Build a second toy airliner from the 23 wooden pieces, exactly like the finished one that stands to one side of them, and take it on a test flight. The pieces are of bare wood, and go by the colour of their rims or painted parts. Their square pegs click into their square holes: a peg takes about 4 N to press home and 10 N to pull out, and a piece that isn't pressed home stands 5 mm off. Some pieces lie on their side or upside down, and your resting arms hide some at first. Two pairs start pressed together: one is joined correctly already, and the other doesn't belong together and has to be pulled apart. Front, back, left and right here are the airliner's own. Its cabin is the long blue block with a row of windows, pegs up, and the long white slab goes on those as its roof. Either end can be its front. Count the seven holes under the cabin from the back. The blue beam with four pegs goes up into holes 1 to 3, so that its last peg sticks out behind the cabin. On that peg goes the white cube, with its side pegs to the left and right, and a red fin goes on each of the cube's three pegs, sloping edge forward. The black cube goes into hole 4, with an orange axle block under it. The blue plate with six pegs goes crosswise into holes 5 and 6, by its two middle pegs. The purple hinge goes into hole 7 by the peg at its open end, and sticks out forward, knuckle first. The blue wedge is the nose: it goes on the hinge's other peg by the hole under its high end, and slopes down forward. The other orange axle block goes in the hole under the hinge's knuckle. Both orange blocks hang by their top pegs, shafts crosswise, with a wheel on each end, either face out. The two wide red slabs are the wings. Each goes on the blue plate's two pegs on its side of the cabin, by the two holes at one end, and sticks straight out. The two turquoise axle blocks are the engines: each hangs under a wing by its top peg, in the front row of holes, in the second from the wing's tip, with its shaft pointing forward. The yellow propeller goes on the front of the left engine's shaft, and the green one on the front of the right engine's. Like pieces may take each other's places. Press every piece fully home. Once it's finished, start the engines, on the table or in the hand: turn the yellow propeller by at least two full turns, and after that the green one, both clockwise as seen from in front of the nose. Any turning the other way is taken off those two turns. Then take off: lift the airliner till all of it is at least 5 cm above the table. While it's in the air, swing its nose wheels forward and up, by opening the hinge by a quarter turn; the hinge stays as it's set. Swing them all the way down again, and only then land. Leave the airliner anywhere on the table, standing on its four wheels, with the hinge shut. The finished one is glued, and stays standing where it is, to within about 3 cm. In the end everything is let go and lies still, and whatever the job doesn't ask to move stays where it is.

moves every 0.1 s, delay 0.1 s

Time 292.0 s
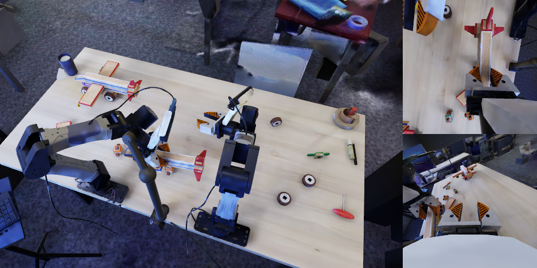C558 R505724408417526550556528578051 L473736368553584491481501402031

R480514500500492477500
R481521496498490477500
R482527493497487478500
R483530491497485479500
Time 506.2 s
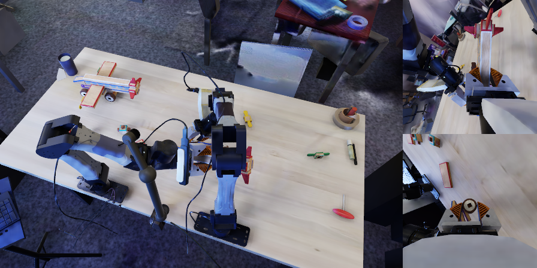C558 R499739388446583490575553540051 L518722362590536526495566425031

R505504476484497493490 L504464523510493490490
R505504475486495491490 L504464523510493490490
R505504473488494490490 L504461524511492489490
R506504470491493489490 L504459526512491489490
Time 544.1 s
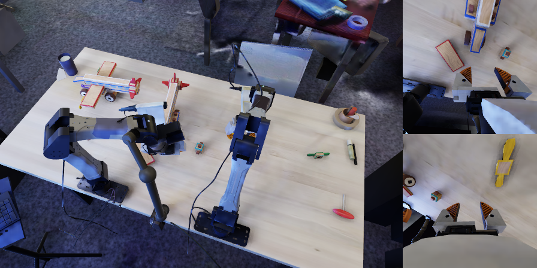C558 R547751400469595492593532517071 L472739379509594532599489506082

L454515501502476503500
L454517503502475503500
L465512504502481503500
L467512505502482503500
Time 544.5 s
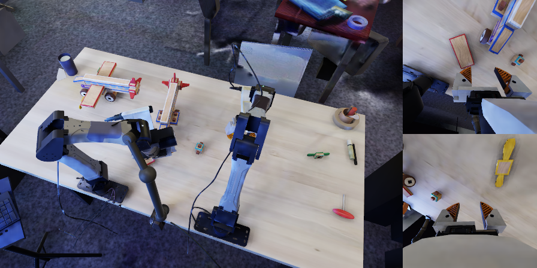C558 R547751400469595492593532517071 L462744377500595532597491524082

L471511506502483504500
L469514506502483505500
L475510505502486504500
L477511505502488504500
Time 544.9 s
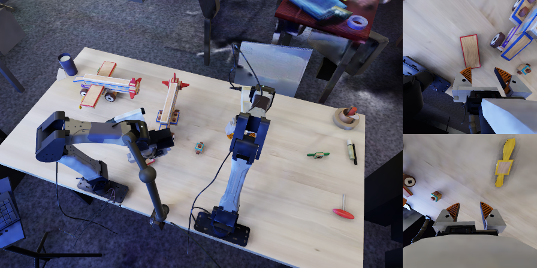C558 R547751400469595492593532517071 L456747378494595531592493538082

L479511505502490505500
L479513505502490506500
L480512505502491505500
L481511505502492505500
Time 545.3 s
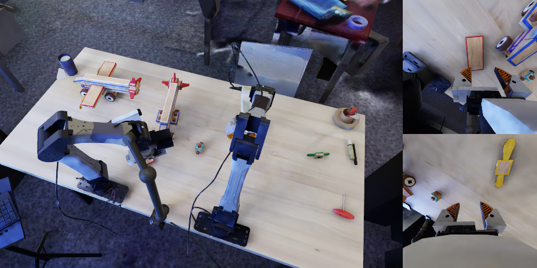C558 R547751400469595492593531517071 L453750379490595530589495545082

L481510505502492504500
L482510505502492505500
L483509504502493505500
L484506503502495504500
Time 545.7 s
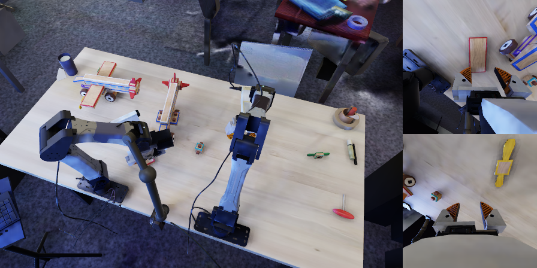C558 R547751400469595492593531517071 L452752379487595529587497550082

L485504503502496504500
L485503502502497504500
L486503502502497503500
L486503502502497503500
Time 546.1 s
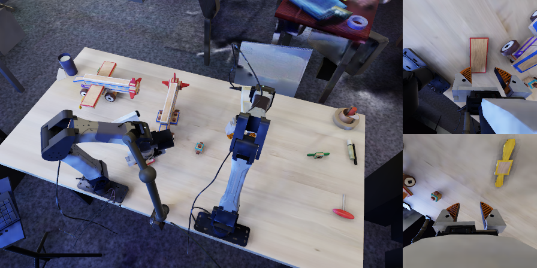C558 R547751400469595492593531517071 L451753379486595529586497551082

L488501502502497503500
L493499502
L496498501
L497498500
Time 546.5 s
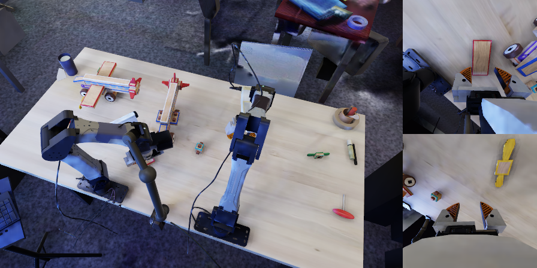C558 R547751400469595492593531517071 L448754380483594530585498553082

L497499499
L498500499
hold
hold
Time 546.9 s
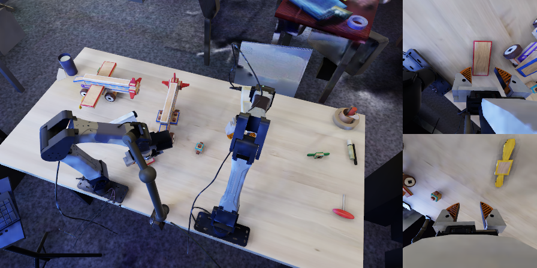C558 R547751400469595492593531517071 L448754380482594531584498554082

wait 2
L499504501
L498507501
L498508502
L502508503
L504509504
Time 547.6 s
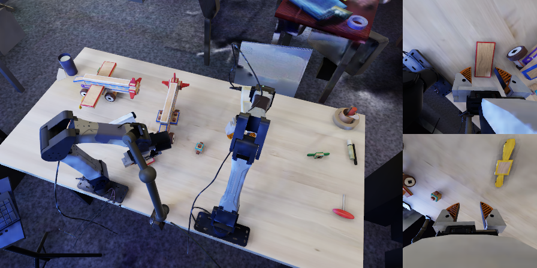C558 R547751400469595492593531517071 L446755380480593530584500555082

L505510504
L504509504
L505506504
L505505503
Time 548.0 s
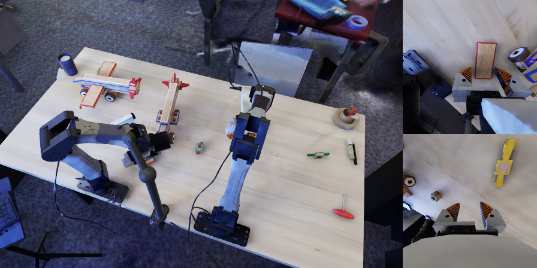C558 R547751400469595492593531517071 L445757381481594530583499555082

L505504502
L504504502
L504503501
L503503501
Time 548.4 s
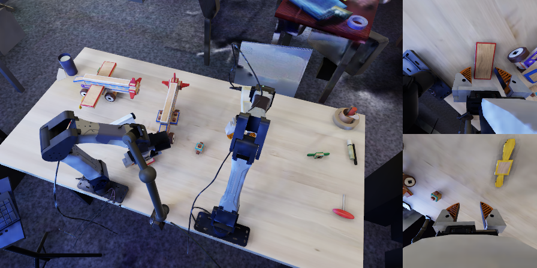C558 R547751400469595492593531517071 L446758381482594530584498555082

L503502501
L503501501
hold
hold
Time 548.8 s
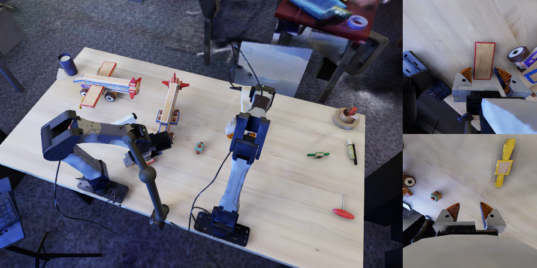C558 R547751400469595492593531517071 L446758381482594530584499554082

hold
hold
L500499500500500500460
L500499500500500500460
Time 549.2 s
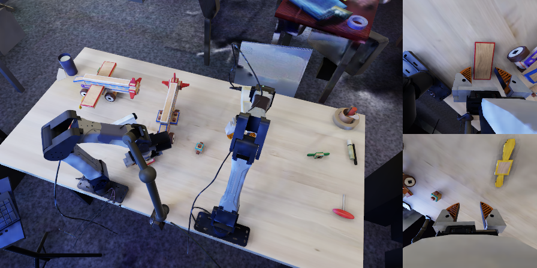C558 R547751400469595492593531517071 L446758381482594530584499554074

L500500500500500500460
L500499500500500500460
L500500500500500500460
L500500500500500500460
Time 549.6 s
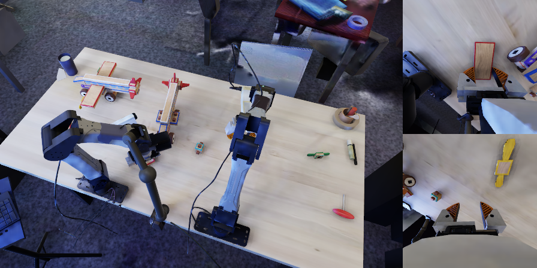C558 R547751400469595492593531517071 L446758381482594530584499554063

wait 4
L501488500
L502477500
L506461501500503499490
L510449501500506497490
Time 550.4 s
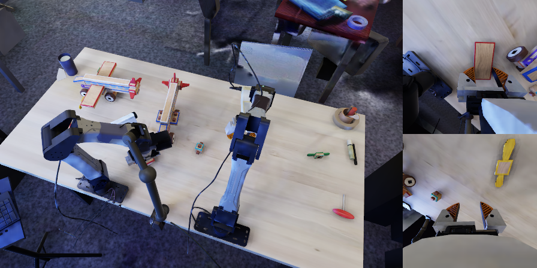C558 R547751400469595492593531517071 L447756381482594530584499554063

L508442497498512497490
L504442492496518498490
L500450488495523500490
L498458485494526500490
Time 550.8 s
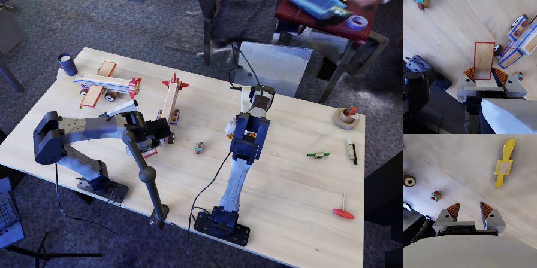C558 R547751400469595492593531517071 L452738383491594533590493544063

L498468484493528501490
L501472485493529500490
L505476486494530499490
L508478488495530498490
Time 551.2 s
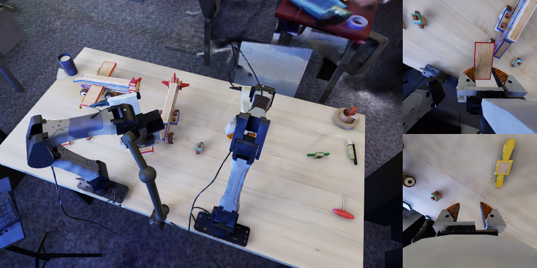C558 R547751400469595492593531517071 L452728380498595530598496520063

L510480489496529497490
L511481491497529497490
L513482492497529496490
L515483493498530496490
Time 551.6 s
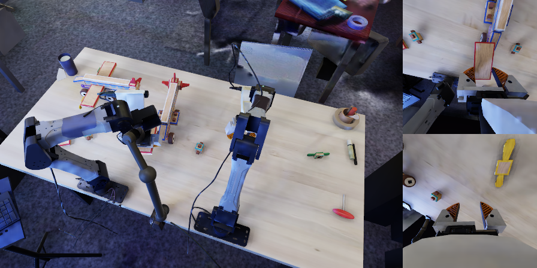C558 R547751400469595492593531517071 L453724377505596526600497493063

L517484494498530495490
L519484494498530495490
L521485496499530495490
L523486497499530495490
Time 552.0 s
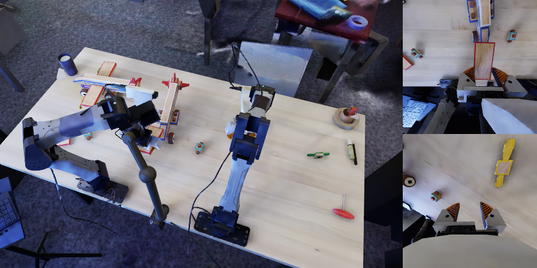C558 R547751400469595492593531517071 L456721376510597522594498466063

L524490498499530495490
L526491499499530495490
L529491500500530494490
L532490502501531493490
